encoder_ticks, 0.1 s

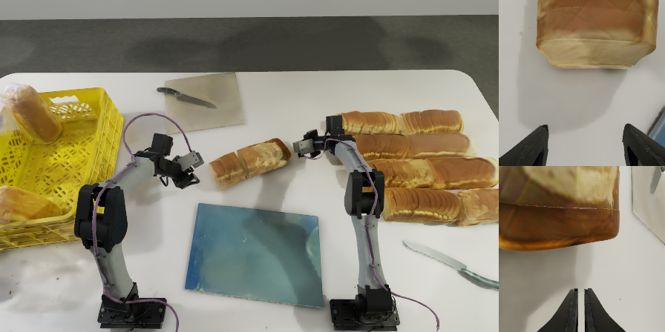R joints 3 158 135 -30 -46 -104, 620 -196 55, 38 74 -55, 66 21 72, 4. L joints -9 117 84 -35 27 45, 446 205 93, 26 -50 -83, -87 -50 2, 51. Camera -91 -23 1002, 54 2 -84, 1 -100 -2
2084,3842,3583,1702,1523,862,4,1947,3379,3009,1645,2355,2565,51

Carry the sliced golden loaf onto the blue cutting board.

2089,3864,3613,1653,1495,836,5,1943,3387,3021,1660,2380,2583,50
